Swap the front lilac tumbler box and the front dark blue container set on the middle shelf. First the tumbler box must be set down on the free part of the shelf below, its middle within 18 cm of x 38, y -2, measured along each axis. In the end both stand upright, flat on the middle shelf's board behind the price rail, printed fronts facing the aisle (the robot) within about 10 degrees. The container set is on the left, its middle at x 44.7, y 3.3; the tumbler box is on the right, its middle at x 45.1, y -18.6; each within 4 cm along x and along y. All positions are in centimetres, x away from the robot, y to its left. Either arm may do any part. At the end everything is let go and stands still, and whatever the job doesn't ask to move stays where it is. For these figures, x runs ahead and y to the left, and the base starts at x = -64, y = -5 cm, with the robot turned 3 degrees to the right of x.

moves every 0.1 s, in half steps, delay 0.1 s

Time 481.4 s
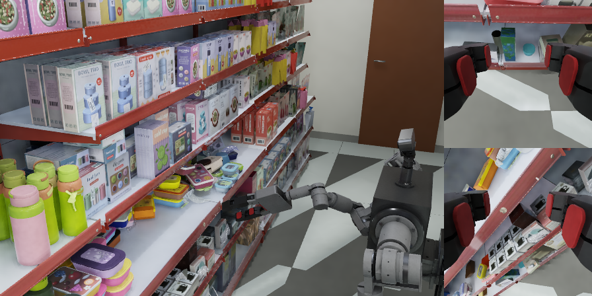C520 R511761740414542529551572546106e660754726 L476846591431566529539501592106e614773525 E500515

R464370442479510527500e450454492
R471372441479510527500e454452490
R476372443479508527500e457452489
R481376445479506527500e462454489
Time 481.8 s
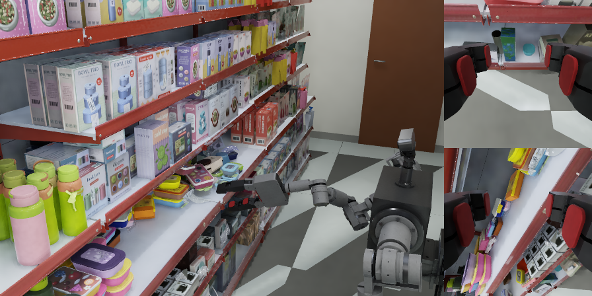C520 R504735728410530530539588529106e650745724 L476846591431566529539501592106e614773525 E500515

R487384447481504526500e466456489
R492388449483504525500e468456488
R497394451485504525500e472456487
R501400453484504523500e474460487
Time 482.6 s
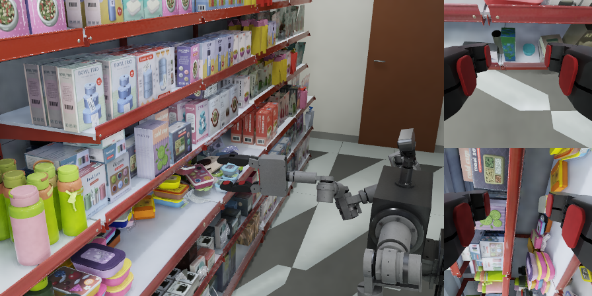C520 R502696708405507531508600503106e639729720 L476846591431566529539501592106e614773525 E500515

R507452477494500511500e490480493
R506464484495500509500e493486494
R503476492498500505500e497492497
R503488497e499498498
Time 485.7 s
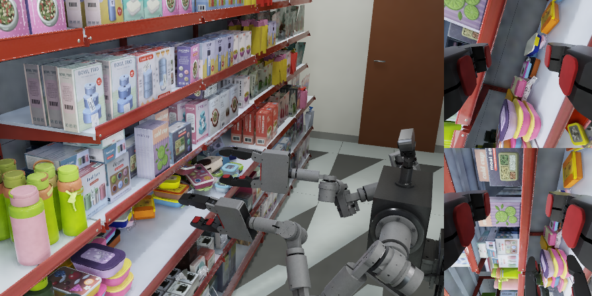C520 R502687703405501531501600499106e636725718 L470712657420513559527595516106e569751548 E500515

L549378526478508539500e466458518
L541402519483506530500e474464514
L532430512486504522500e481472511
L519462507491502513500e489484505
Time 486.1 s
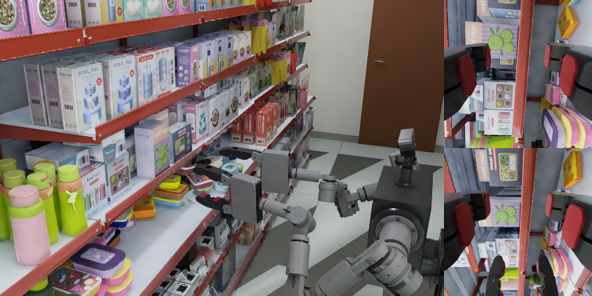C520 R502687703405501531501600499106e636725718 L480686662422501563499600498106e563742552 E500515

L507484501e497496499
hold
hold
hold
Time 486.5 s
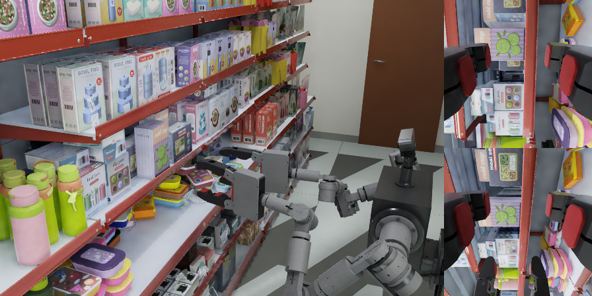C520 R502687703405501531501600499106e636724718 L481684662422500563497600497106e561740552 E500515

hold
R500488500 L500490500
R500476500 L500476500
R500472500 L501472502
R500474500 L500474500
R500476500 L500474500
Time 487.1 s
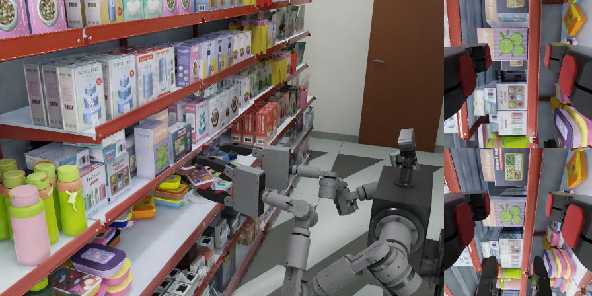C520 R503681703405500531500600499106e635722717 L481680662422500563497600496106e560737554 E500515

R500474500 L500472500
R499472498 L500472500
R499476498 L500476500
R500476500 L500474500
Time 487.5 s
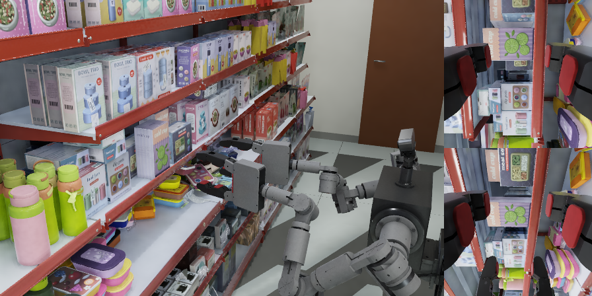C520 R503676703405501531500600499106e634718716 L481674662422500563497600496106e558732556 E500515

R500472500 L500472500
R500472500 L500472500
R500472500 L500472500
R499472498 L500472500
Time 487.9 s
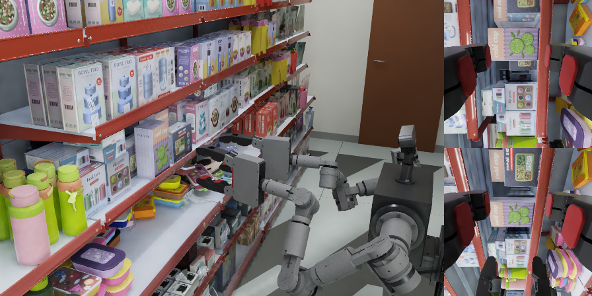C520 R503671703405501531500600499106e634714715 L481669662422500563497600496106e557727557 E500515

R500472500 L500470500
R500468500 L500470500
R500472500 L500472500
R499486498 L499484498
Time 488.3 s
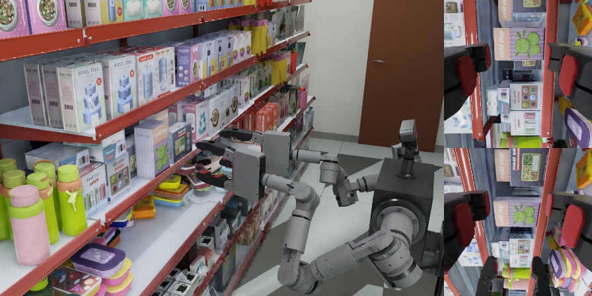C520 R502665703405501531501600499106e634709715 L481662662422500563497600496106e557722557 E500515

R499494498 L500494500
hold
hold
hold
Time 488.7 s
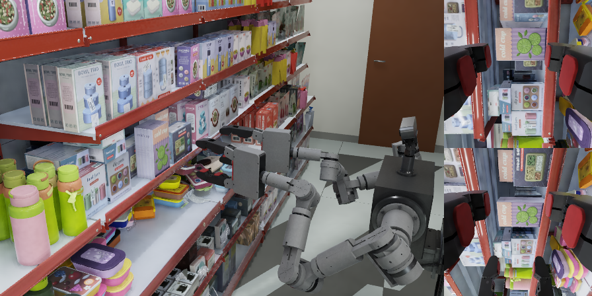C520 R503662703405500531500600499106e633707716 L481662662422500563497600496106e557720557 E500515

hold
B504498501
B509496503
B513494504
B516493505
B518492505
B518492506
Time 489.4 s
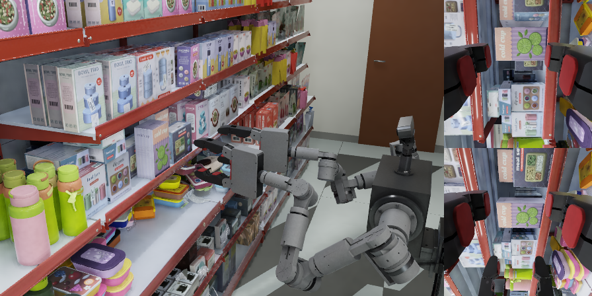C520 R500663705405500530500600499106e631707718 L479662664422500562497600496106e555720558 E500515

B518492506
B518492506
B518492506
B518492507
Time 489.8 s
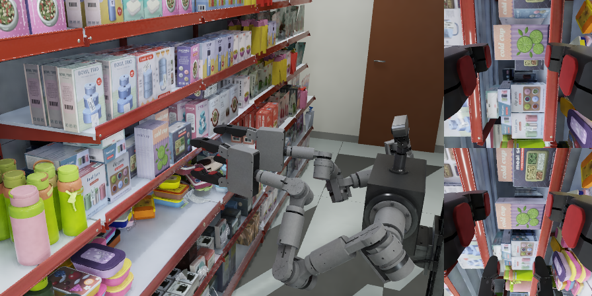C520 R496663706404500529500600499106e627707720 L475662665421500562497600496106e553720560 E500515

B518491507
B518491507
B518491506
B518492506
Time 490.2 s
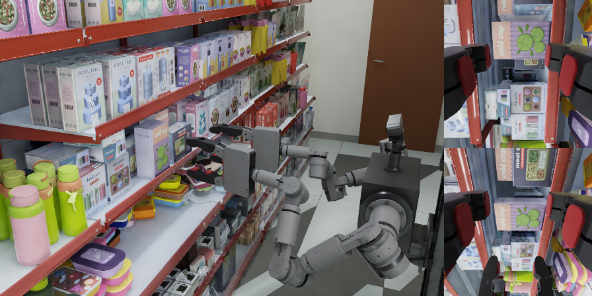C520 R491663708404500528500600499106e622707723 L471662666421500561497600496106e550720563 E500515

B518492506
B518492506
B518492507
B519492507
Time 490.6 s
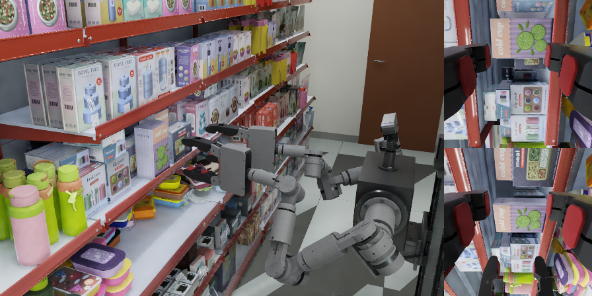C520 R486663709404500527500600499106e617707727 L467662668420500560497600496106e547720565 E500515

B519492506
B518492506
B518491506
B518491506
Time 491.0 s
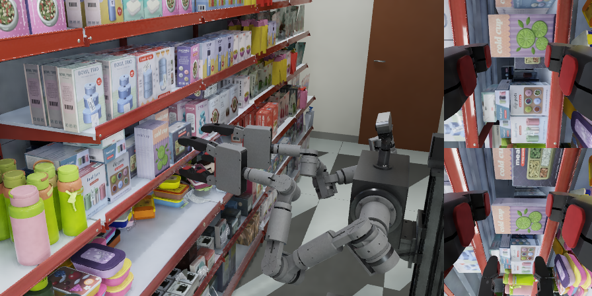C520 R482663711403500526500600499106e613707729 L463662669419500559497600496106e544720567 E500515

B518491507
B518492507
B518492506
B518492507
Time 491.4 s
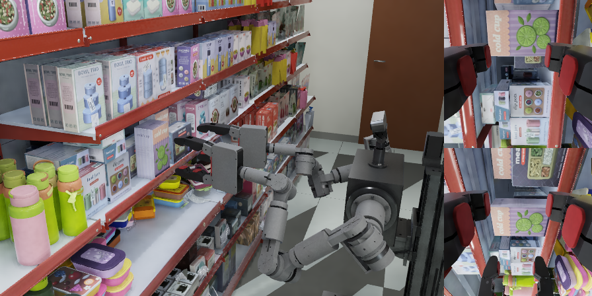C520 R478663712403500525500600499106e608707732 L459662670419500558497600496106e541720569 E500515

B518492506
B518492506
B518492506
B518492507
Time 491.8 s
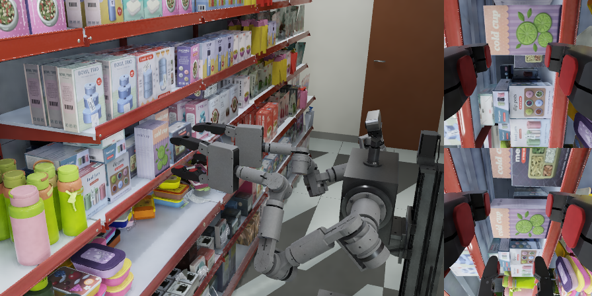C520 R473663713403500524500600499106e603707735 L455662671418500557497600496106e539720571 E500515

B518491507
B518491507
B518491506
B518492506
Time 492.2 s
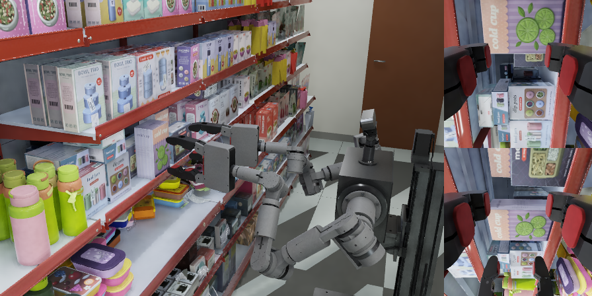C520 R469663715403500523500600499106e598707738 L451662672417500556497600496106e536720573 E500515

B519492506
B519492506
B519492506
B518492507
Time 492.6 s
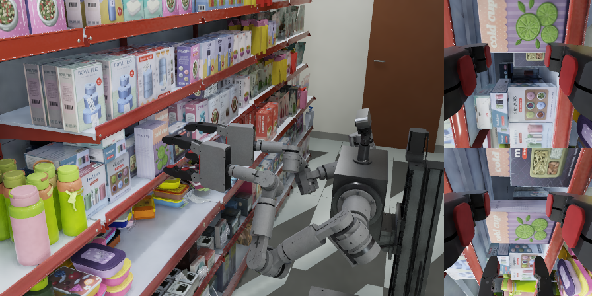C520 R464663716402500521500600499106e593707741 L446662673417500555497600496106e532720575 E500515

B518491507
B518491507
B518491506
B518492506
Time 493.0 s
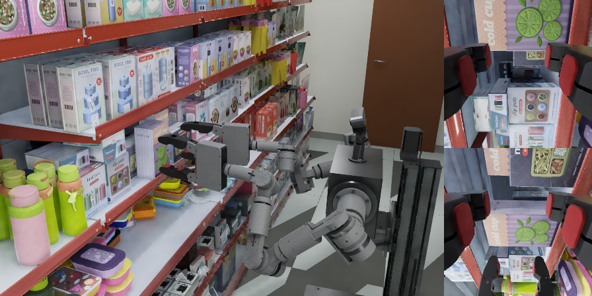C520 R460663717402500520500600499106e589707743 L443662674416500554497600496106e530720577 E500515

B514494505
B509496503
B505497502
hold
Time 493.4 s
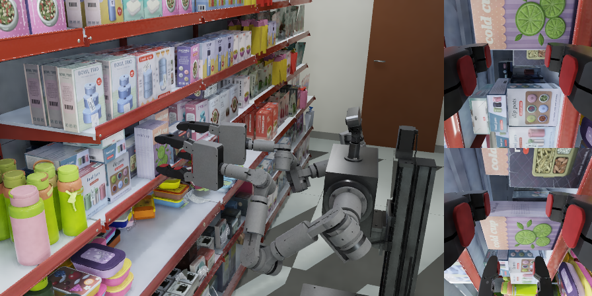C520 R456663718402500519500600499106e585706745 L439662675415500553498600496106e528720578 E500515

hold
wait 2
R494500494500504500500 L491500497502504499500
R488502489500506500500 L479504492502506499500
R487498485500506500500 L474502490501506502500
